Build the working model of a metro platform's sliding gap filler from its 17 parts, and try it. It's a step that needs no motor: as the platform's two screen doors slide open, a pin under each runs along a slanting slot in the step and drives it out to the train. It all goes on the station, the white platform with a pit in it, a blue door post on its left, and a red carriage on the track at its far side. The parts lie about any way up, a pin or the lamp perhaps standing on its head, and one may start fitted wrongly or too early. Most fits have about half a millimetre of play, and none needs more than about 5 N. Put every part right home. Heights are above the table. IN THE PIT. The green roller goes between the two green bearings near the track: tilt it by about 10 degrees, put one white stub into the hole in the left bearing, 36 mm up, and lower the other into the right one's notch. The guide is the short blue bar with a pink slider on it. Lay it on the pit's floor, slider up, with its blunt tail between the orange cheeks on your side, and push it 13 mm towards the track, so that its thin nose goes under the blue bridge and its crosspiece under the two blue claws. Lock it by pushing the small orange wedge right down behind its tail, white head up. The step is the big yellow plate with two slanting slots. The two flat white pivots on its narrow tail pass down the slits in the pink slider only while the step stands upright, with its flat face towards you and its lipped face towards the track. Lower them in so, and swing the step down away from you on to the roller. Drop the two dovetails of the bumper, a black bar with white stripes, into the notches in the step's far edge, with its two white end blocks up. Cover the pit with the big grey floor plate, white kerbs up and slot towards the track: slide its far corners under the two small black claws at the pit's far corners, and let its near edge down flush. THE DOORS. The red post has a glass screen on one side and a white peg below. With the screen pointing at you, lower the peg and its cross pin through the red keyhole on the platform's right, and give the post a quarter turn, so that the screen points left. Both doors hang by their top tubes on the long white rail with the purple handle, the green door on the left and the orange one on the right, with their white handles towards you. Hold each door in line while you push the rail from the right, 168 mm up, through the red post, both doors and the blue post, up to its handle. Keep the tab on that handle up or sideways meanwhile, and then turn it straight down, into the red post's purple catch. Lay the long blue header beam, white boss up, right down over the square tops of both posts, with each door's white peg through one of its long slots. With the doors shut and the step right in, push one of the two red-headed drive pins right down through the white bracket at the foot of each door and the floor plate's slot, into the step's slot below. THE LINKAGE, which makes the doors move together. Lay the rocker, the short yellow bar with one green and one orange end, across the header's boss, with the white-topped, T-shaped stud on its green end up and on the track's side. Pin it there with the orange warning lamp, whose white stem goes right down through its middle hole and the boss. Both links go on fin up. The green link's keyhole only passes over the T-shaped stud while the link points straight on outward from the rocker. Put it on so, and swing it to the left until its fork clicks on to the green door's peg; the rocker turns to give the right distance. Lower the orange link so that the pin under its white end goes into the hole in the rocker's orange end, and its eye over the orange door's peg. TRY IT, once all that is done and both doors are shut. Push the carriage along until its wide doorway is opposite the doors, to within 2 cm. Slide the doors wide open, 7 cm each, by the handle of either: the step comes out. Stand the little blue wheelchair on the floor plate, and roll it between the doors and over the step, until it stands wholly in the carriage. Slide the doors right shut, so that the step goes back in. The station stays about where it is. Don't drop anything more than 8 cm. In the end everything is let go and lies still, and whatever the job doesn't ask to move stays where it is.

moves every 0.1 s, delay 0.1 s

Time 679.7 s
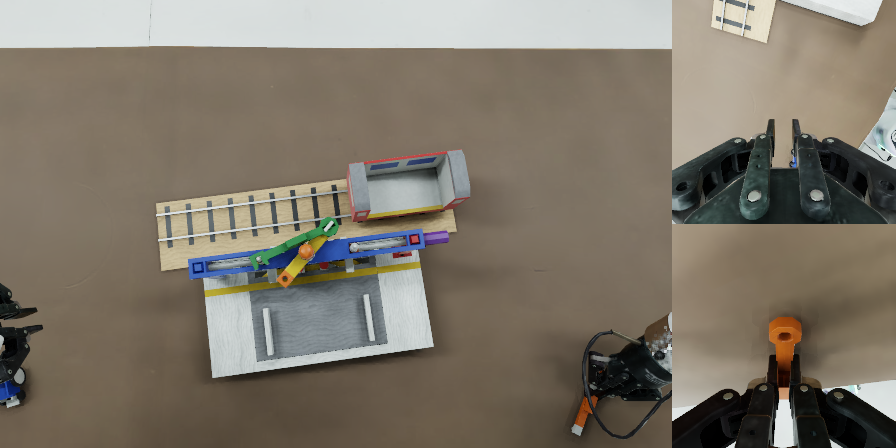C581 R620716209474582449589500455011e672609142 L406656244499600500540501408020e338618152

R500500501499500500490
R500500501499500500490
R500500500
hold
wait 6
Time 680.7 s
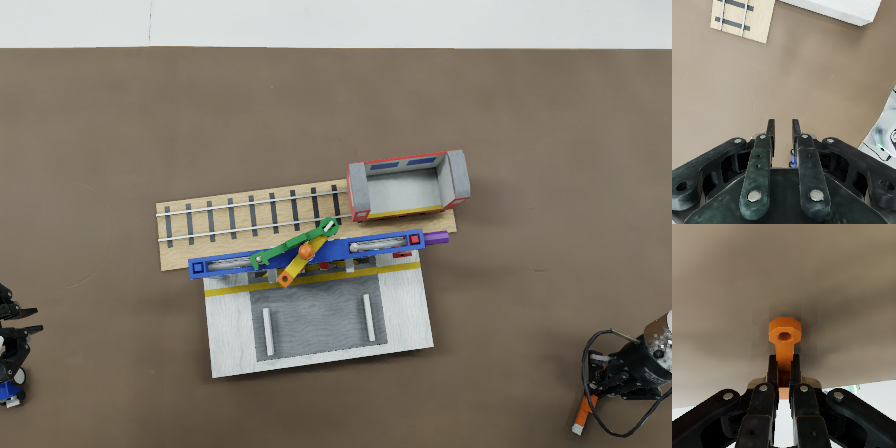C581 R620716210475582449589499455011e672609142 L406656244499600500540500408020e338618152

hold
R499491499
R499483499
R499466500
R497451501
R498444500
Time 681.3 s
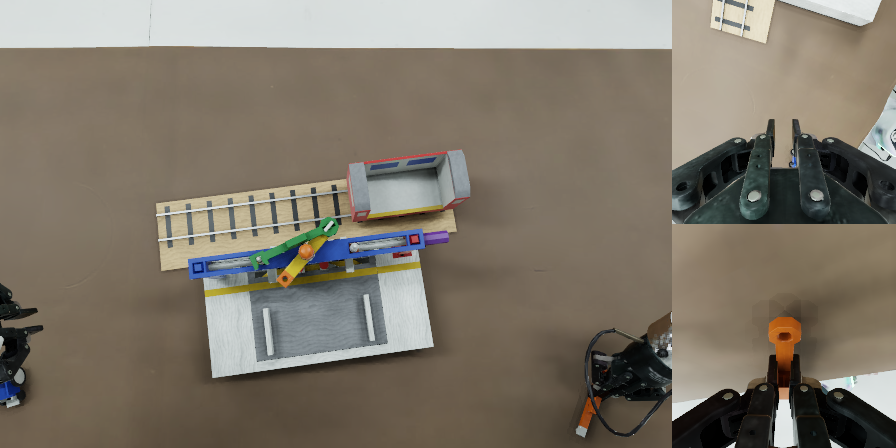C581 R620711210475581447590499456011e671608141 L406656244499600500540500408020e338618152

R499444499
R500455498502502501490
R500466497502503501490
R499479497501503501490
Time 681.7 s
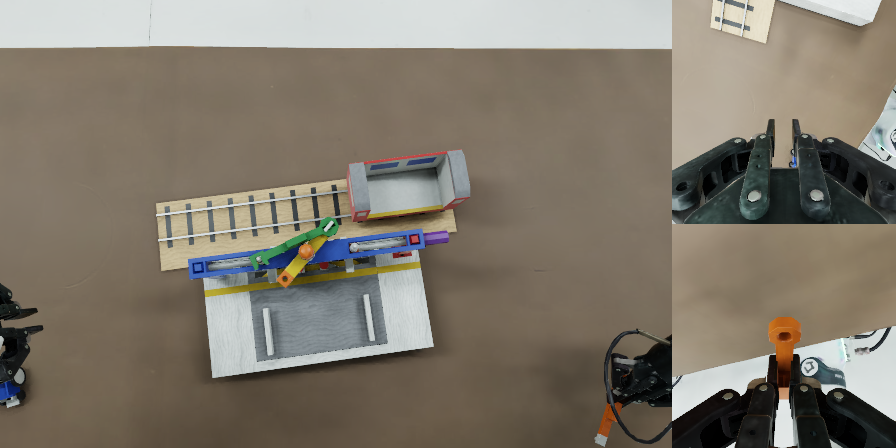C581 R620698211476582447590498457011e669606138 L406656244499600500540500408020e338618152

R498487496501503501490
R498492496
R498493496
R498493496
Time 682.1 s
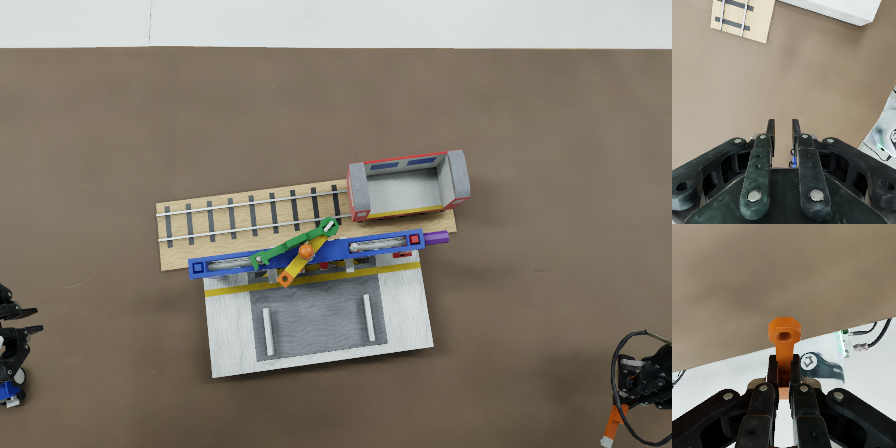C581 R620695211476582447590499457011e669606137 L406656244499600500540500408020e338618152

R498493496
R498494497
R498496497
R497499497
R496501498
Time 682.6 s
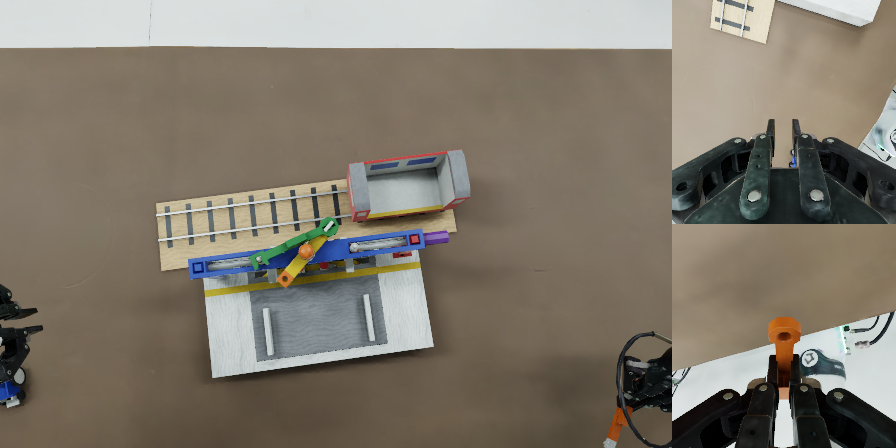C581 R621693210475582449589499455011e668605135 L406656244499600500540500408020e338619152

R496502498
R496501500
R497501501
R498500502
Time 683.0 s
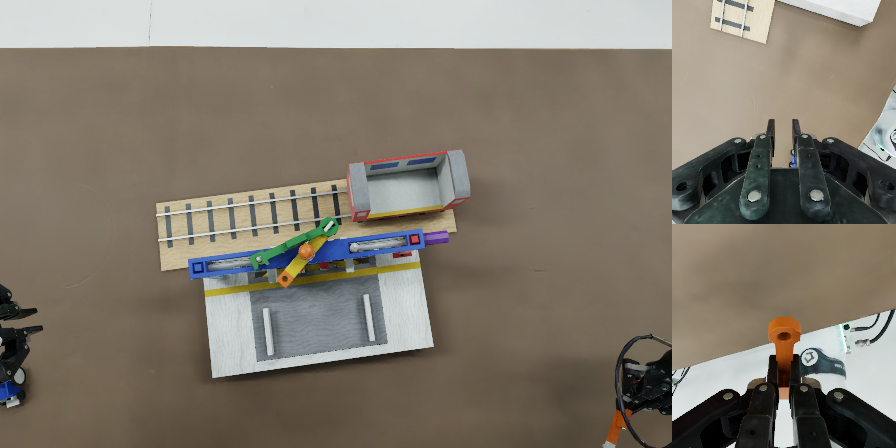C581 R620694209475582448589498455011e668605135 L406656244499600500540500408020e338619152

R498500502
R499500502
R499501502
hold
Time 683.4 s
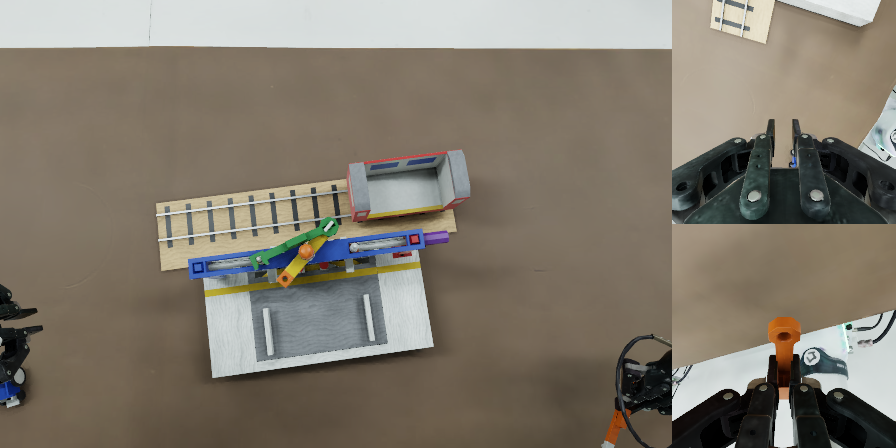C581 R620693209474582449589500454011e669606134 L406656244499600500540500408020e338619152

R500502501
R501502501
R501502501
R501501501
R500501504e500499505
R497499512501501498490e500499511
R490495524501503497490e501499521
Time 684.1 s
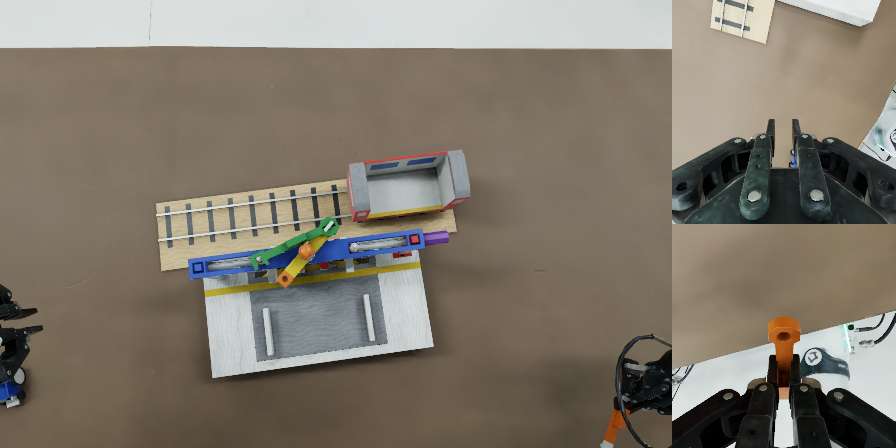C581 R619694210473582449589500454011e670607135 L406656244499600500540500408020e338619152

R483490538502505496490e501499533
R474485552502507495490e499499546
R463480564503509495490e496499557
R452475572503511495490e491499566
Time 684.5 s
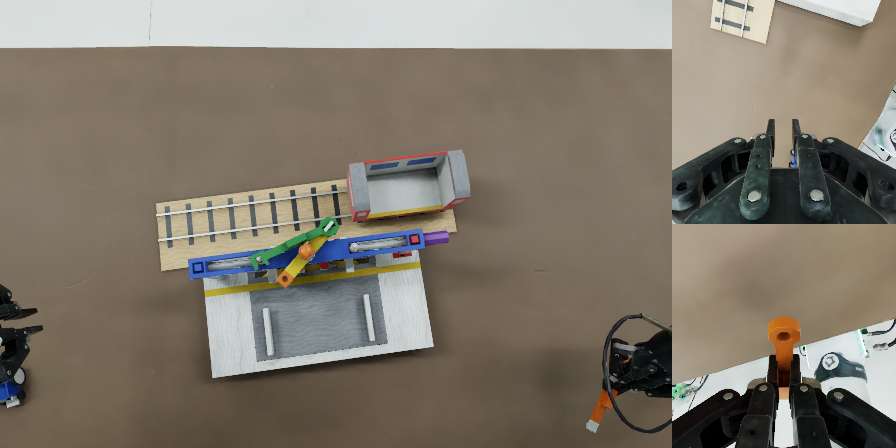C581 R613692219474585454586498449011e670607142 L406656244499600500540500408020e338619152

R440470577503513496490e484498571
R428465578503514496490e475497575
R417461577502516497490e466496576
R407458574502516498490e457495574
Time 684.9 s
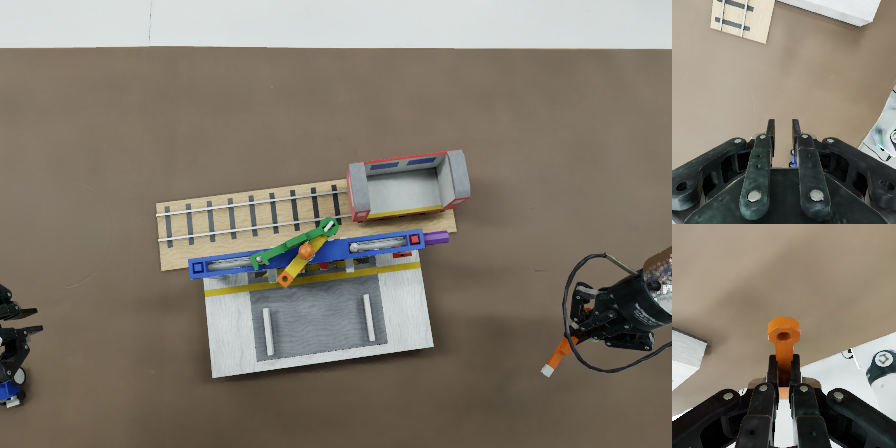C581 R594684240472588462578497437011e667608161 L406656244499600500540500408020e338619152

R398455569502517499490e449494571
R392451562502517499490e441492565
R388448552502517500490e435491557
R387445542502516501490e431490548
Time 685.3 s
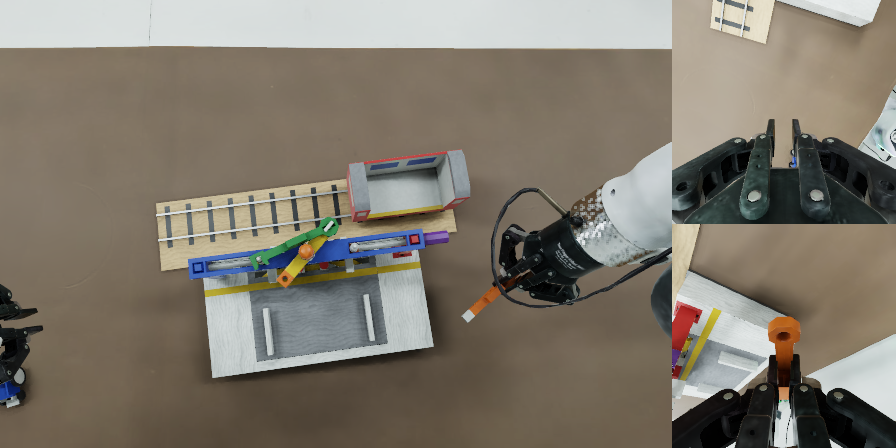C581 R557672260464588469563498423011e653610184 L406656244499600500540500408020e338619152

R389444532501515501490e429489539
R394444523501513502490e429487530
R402445515501512502490e432486521
R414447509502511502490e438485512
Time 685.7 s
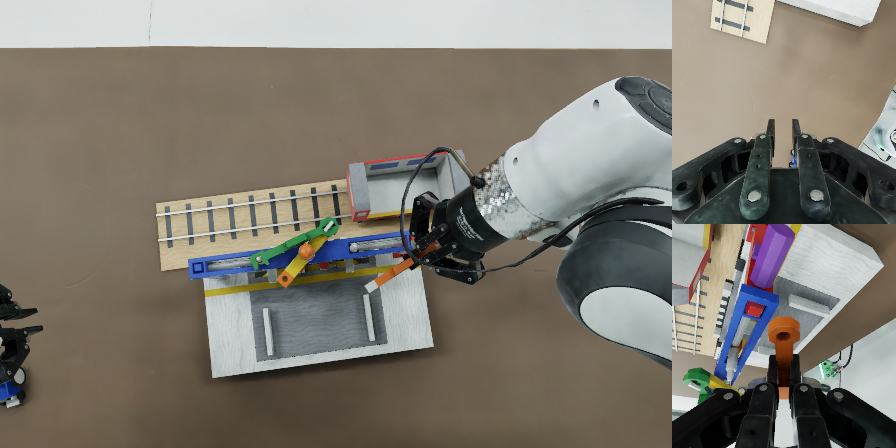C581 R527661265458586472552498415011e638611197 L406656244499600500540500408020e338619152

R429451505503509501490e446484504
R446456503503507501490e457484498
R466464503504505500490e468484494
R483471504504503500490e480484491
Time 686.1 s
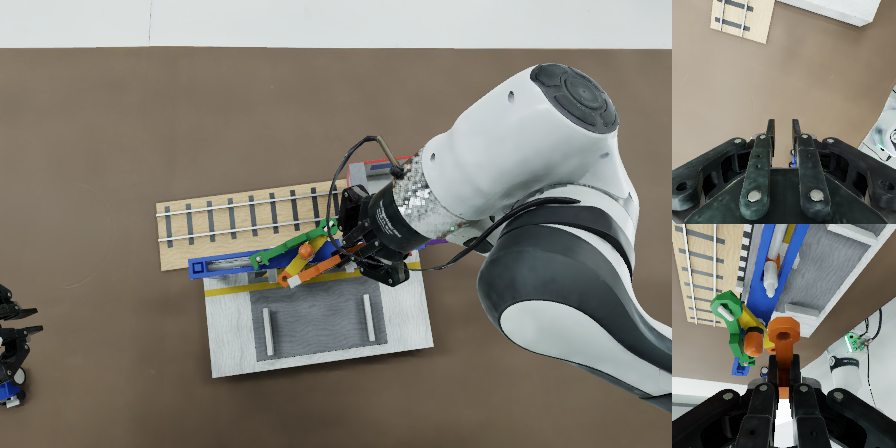C581 R504653265453584474544497410011e625611203 L406656244499600500539500408020e338619152

R495477505505501499490
R500480505505500499490
R501481504505500499490
R500481503505499499490
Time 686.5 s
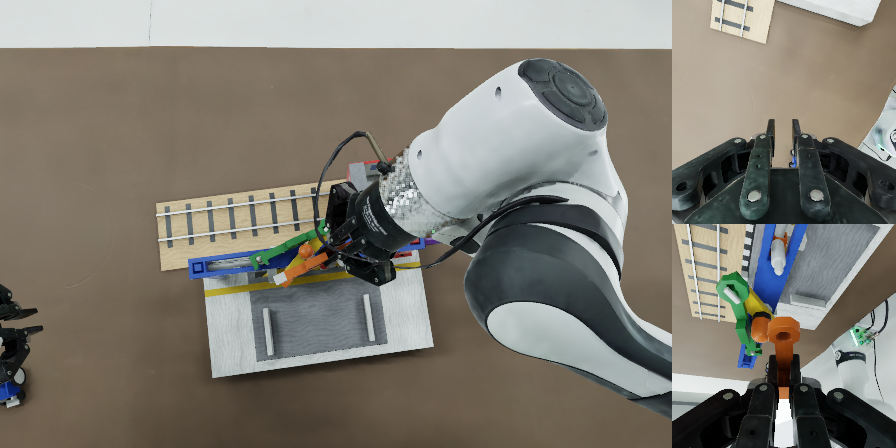C581 R501651265452584474542496409011e622610203 L406656244499600500539500408020e338619152

R499481502505499499490
R500483502506499499490
R500487501506498498490
R501491500505498498490
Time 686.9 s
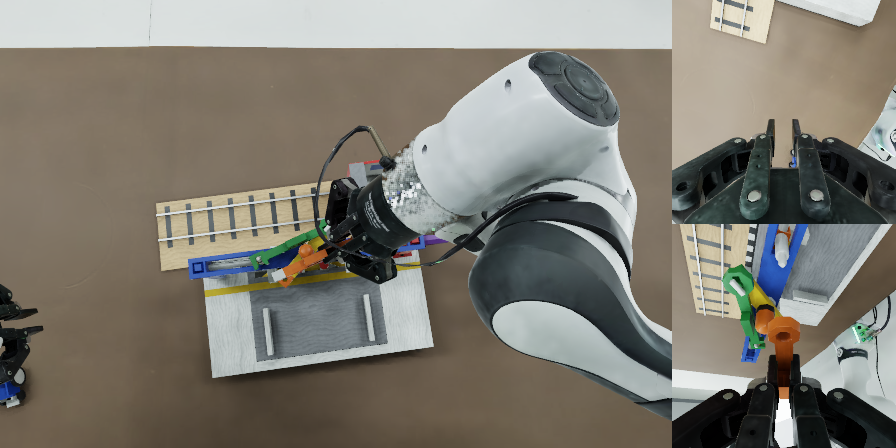C581 R501648266451584476542498409011e621609202 L406656244499600500539500408020e338619152

R501496499503499498490
hold
R501502500
R500503500
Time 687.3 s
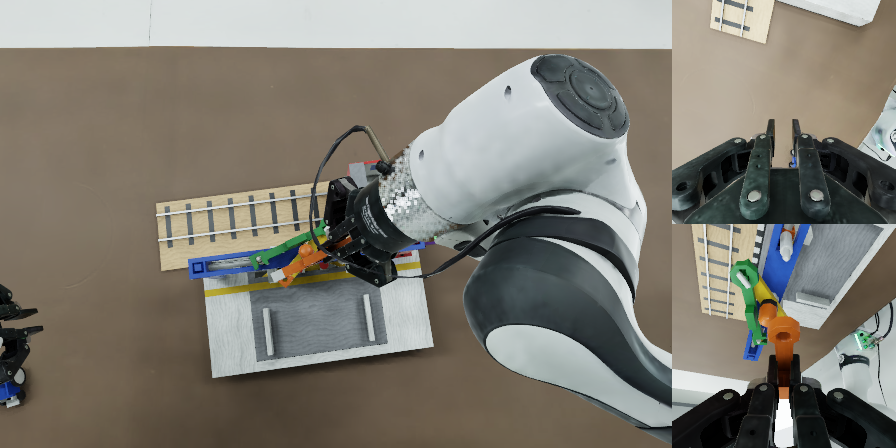C581 R501645266454586479542501409011e620606199 L406656244499600500539500408020e338619152

R500503499
R499502498
R498500498
R498500498
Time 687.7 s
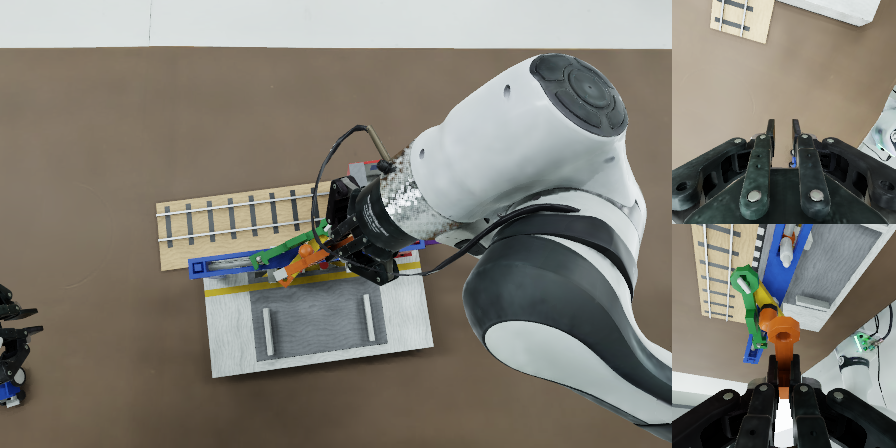C581 R502646266454586479542501409011e620606199 L406656244499600500539500408020e338619152

R498500498
R498500498
R498500498
R498512498
R498524499
R498534499
R499540501
R502539503
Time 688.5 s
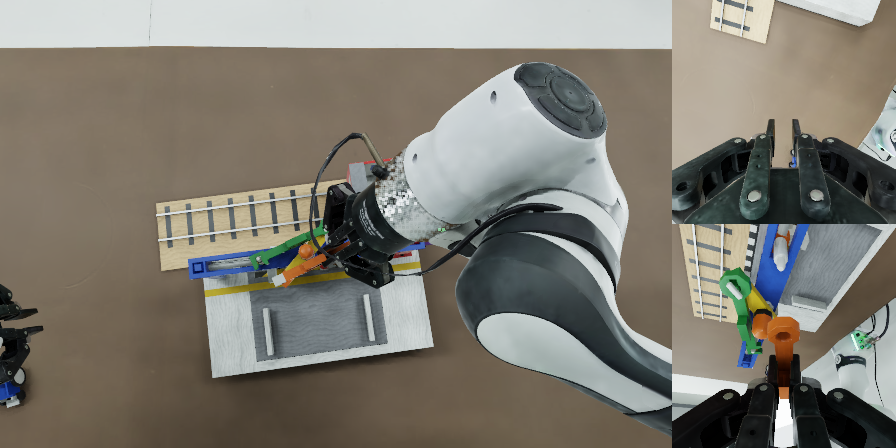C581 R501651265453585476543498410011e621608201 L406656244499600500539500408020e338619152

R504534505503501500490
R506523506504501499490
R507514507505501499490
R507509507505501499490
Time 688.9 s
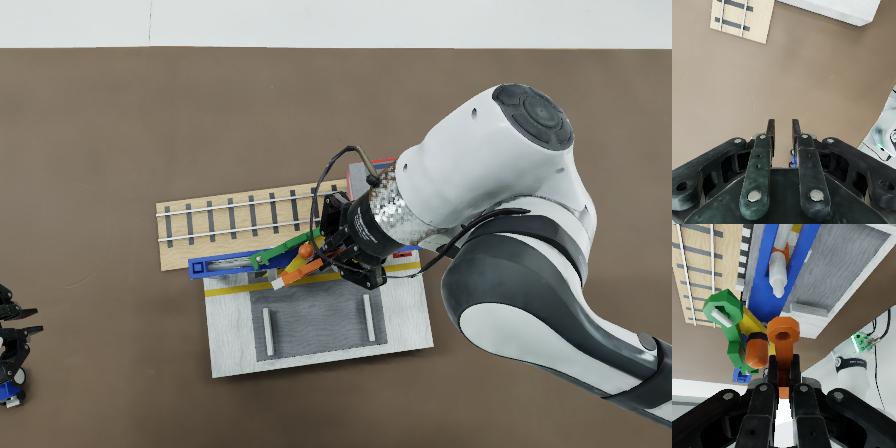C581 R500660264452584474544497410011e622610203 L406656244499600500539500408020e338619152

R507507508505501498490
R507506508505501498490
R507506508505501498490
R506505506504501499490
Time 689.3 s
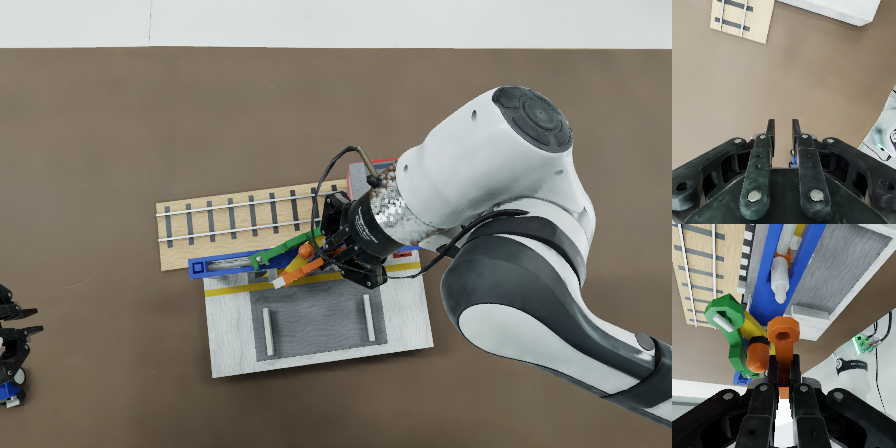C581 R500661265452584475543498410011e623610202 L406656244499600500539500408020e338619152

R505503503503501499490
R503501500
hold
hold
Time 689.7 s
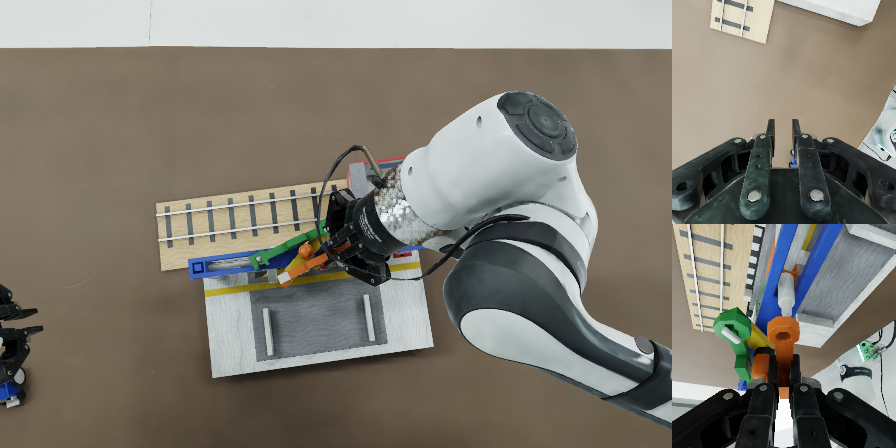C581 R501662266452585478543500410011e624610202 L406656244499600500539500408020e338619152

hold
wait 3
R500504501
R500509501501502498490
R500509501
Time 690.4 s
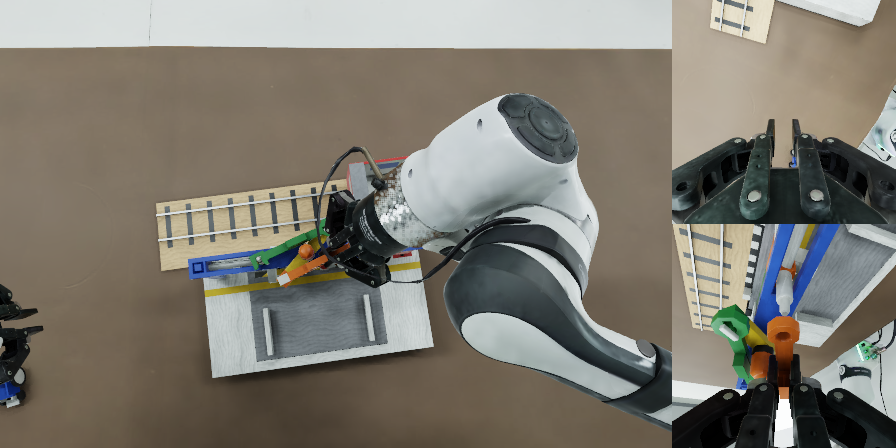C581 R501662266452585478543501410011e624610202 L406656244499600500539500408020e338619152

R501508501
R502505502
R502503502
R502503503
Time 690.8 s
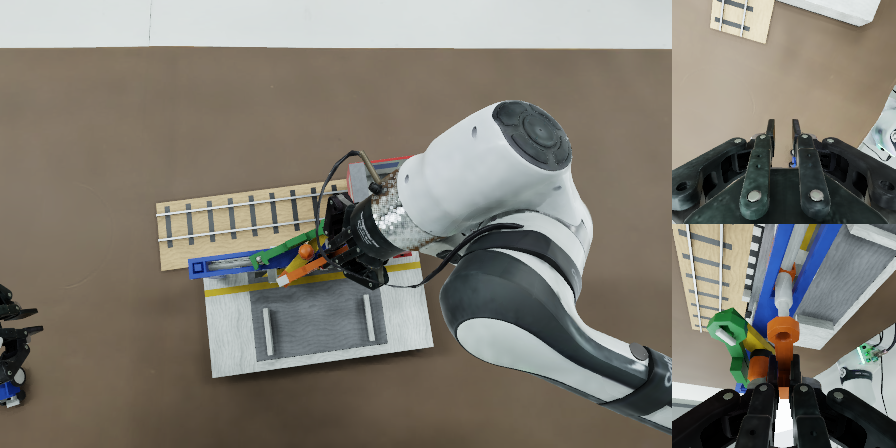C581 R501663265453585479543501410011e624610202 L406656244499600500539500408020e338619152

R502503502
R501503502
R501502502
hold
hold
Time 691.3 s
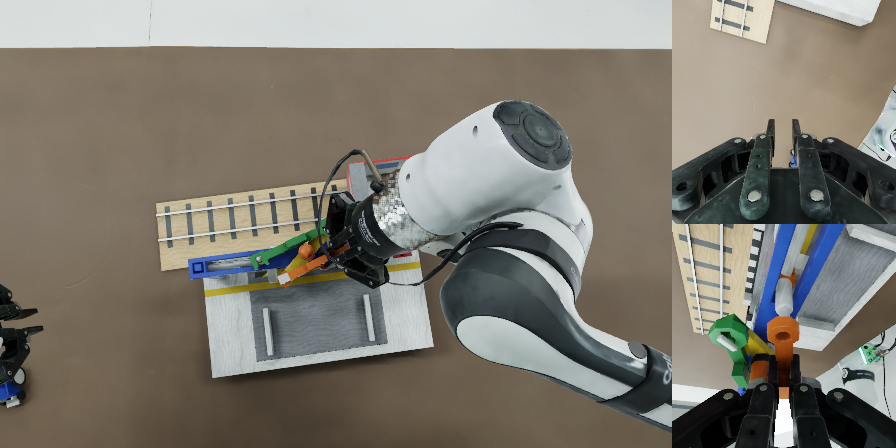C581 R501664266453586479542500409011e624610202 L406656244499600500540500408020e338619152

hold
hold
hold
hold
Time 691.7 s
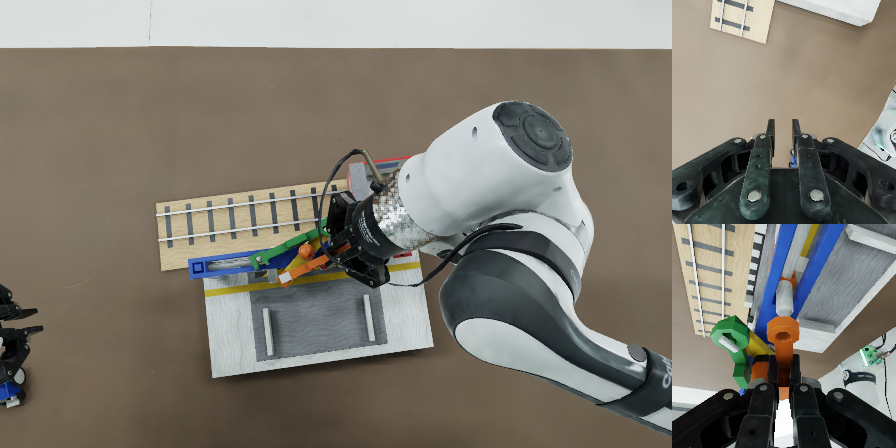C581 R502664266454586480541501409011e624609201 L406656244499600500540500408020e338619152

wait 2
R497500499
R496501498
R496501498
R497500499
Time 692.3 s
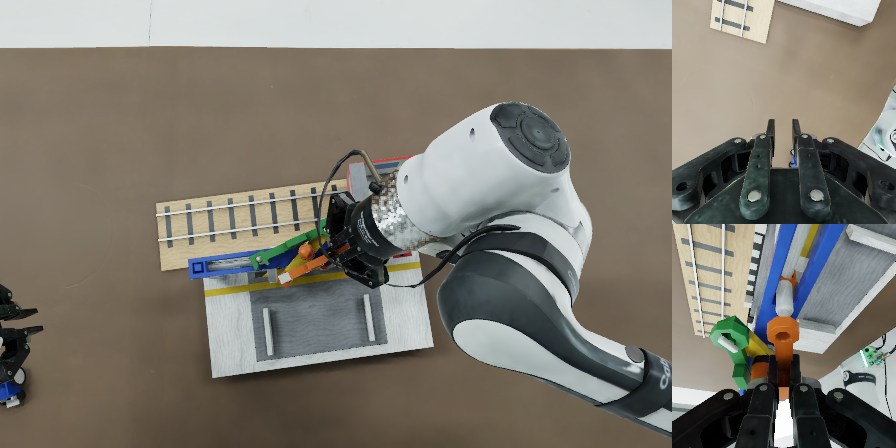C581 R501664266454586480541501409011e624609201 L406656244499600500540500408020e338619152

R499502499
R500503500
R500505500
R500506500
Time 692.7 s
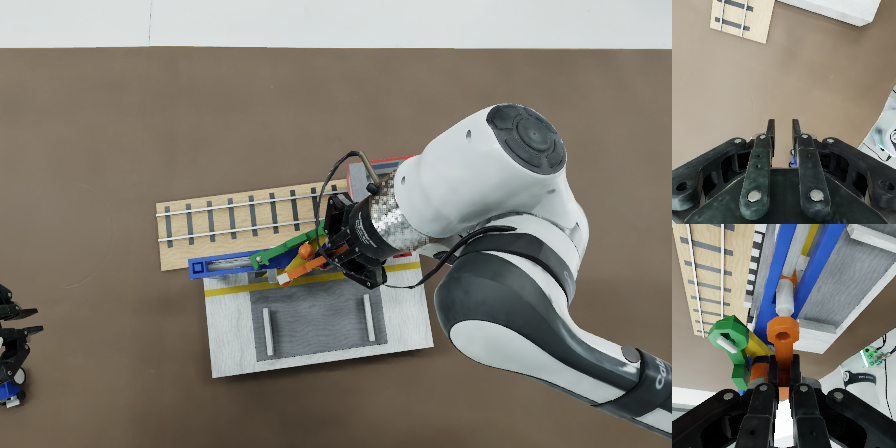C581 R501665266454586480541501409011e623609202 L406656244499600500540500408020e338619152

R499504499
R499503499
hold
hold
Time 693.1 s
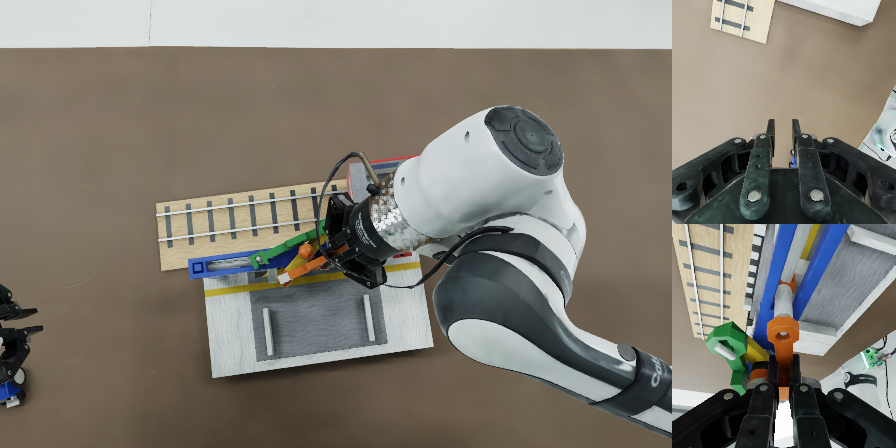C581 R501666266454586480541500409011e623609202 L406656244499600500540500408020e338619152

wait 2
R499502500
R499504500500500500490
R499505500
R499506500
R499505500
R499503500
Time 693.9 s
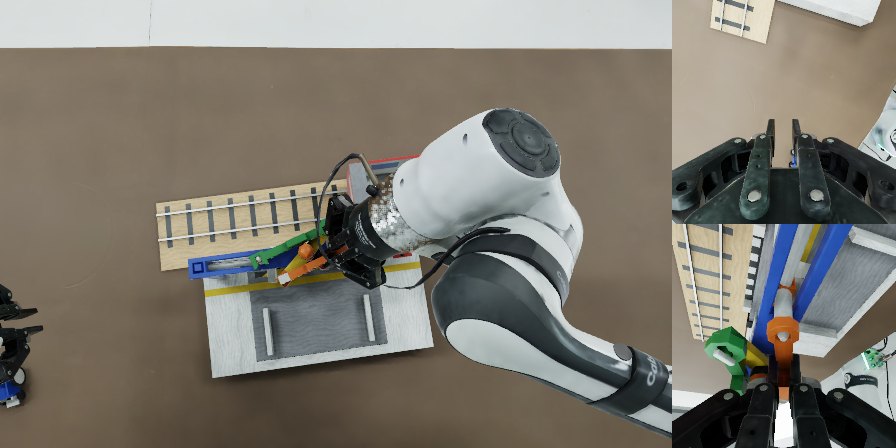C581 R501667266454586480541500409011e624609202 L406656244499600500540500408020e338619152

hold
hold
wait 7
R500500500
R500500500500500500514
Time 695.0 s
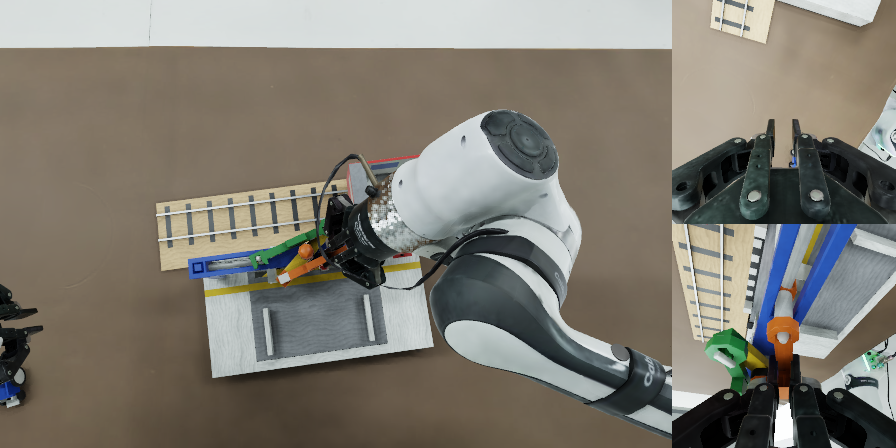C581 R501667266454587480541501409011e623609202 L406656244499600500540500408020e338619152

R500500500500500500509
R500500500500500500509
hold
R500498501
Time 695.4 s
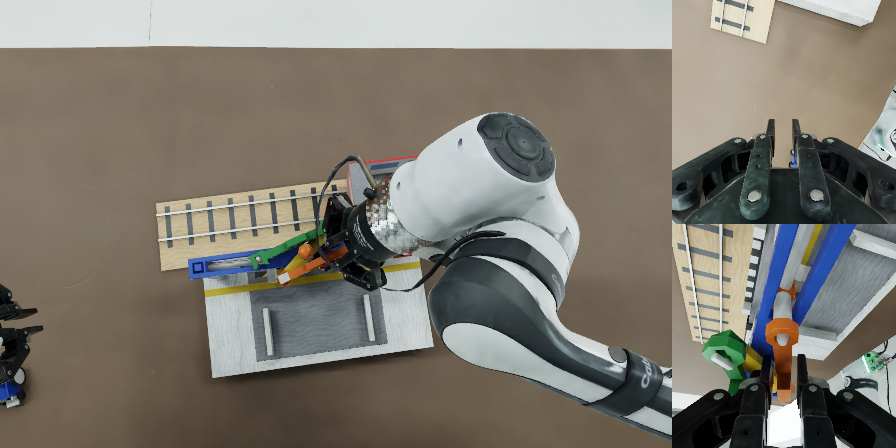C581 R501668265455587480541501409020e623609202 L406656244499600500540500408020e338619152

R500498501
R500498501
R500498501
R500498501
R500498501
R501498501
R501498501
R501498501
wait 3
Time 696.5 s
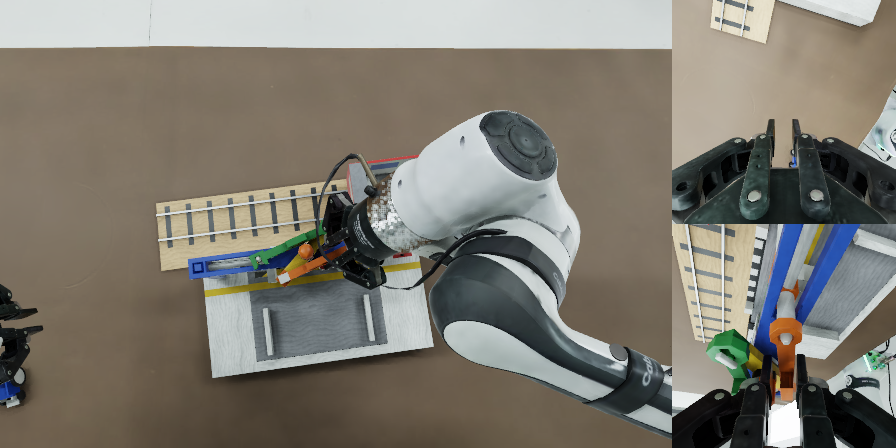C581 R501668266454587481541501409020e623610202 L406656244499600500540500408020e338619152

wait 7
R505490500 L512502506500496499517
R509481502 L524505512500491499517
R519468505 L547509523499484497516
R527459506501499499500 L565512531498479497500
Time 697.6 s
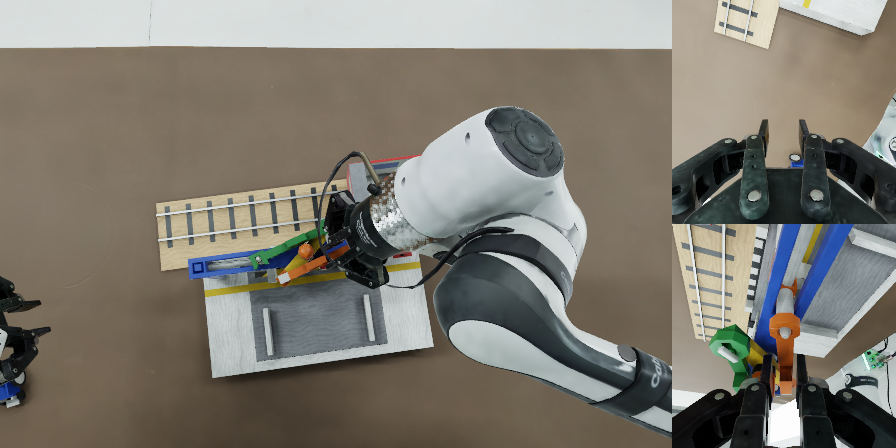C581 R502665266454587481541501409020e624609201 L409656246502600502544501410035e339618154

R547467503504495496500 L578513537497475497500
R563479499507492493500 L583511540496473498500
R579493496510488490500 L583507542495472498500
R589503494512487487500 L581504544495471498500
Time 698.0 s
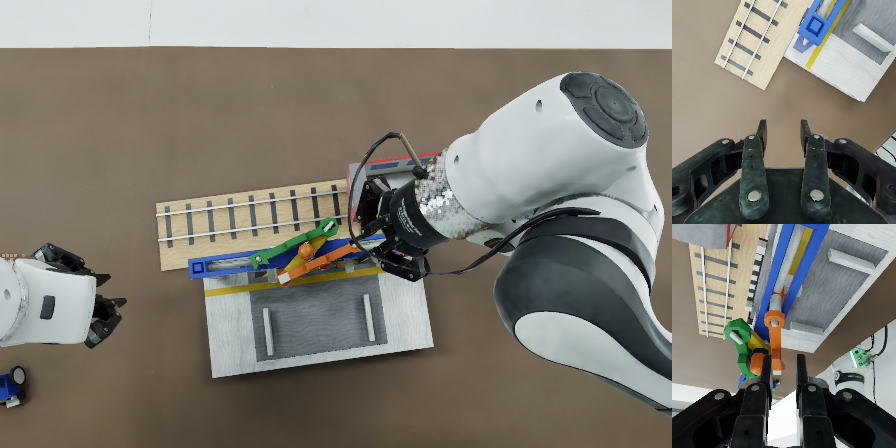C581 R515654268456588480545502411020e630608198 L431663255509600503564496423037e346614166

R594510492514486485500 L579502545495470498500
R594513490514486484500 L578502546496470498500
R594514489513486482500 L579501546496470498500
R593516489512485482500 L580501546496470497500
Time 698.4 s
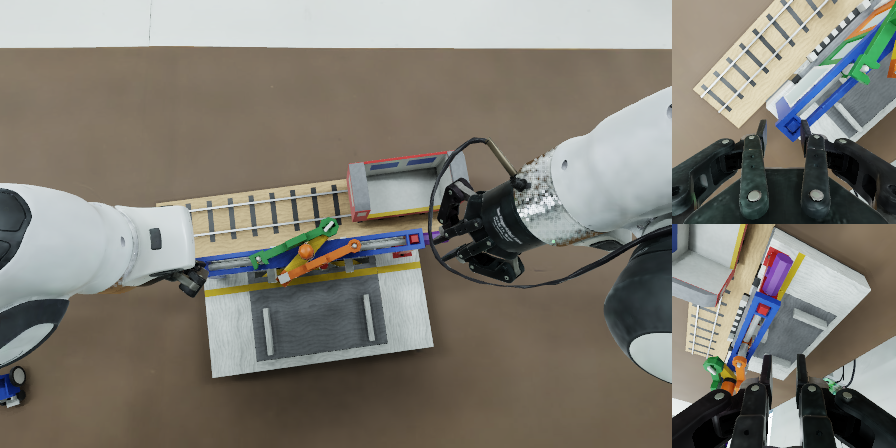C581 R542652268465593485556508418020e643605188 L455668267514599501582490444037e362608181

R592516489511485481500 L581500546496470497500
R591516490511485481500 L581499545496470496500
R589516490509484482500 L582498545495471496500
R587516489508484483500 L583498544495471495500
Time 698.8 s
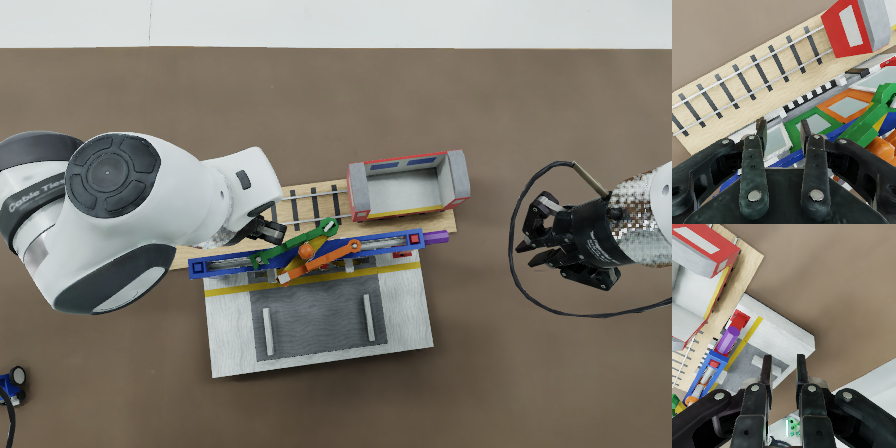C581 R575653267483598494569508428020e654603174 L482674281518598503595483475037e384607195

R577516489506485485500 L582497543494472494500
R566515489504486487500 L582498540493473493500
R547515490502489490500 L574501534493477492500e571533527
R532515491501490493500 L565506528492481492500e564535523
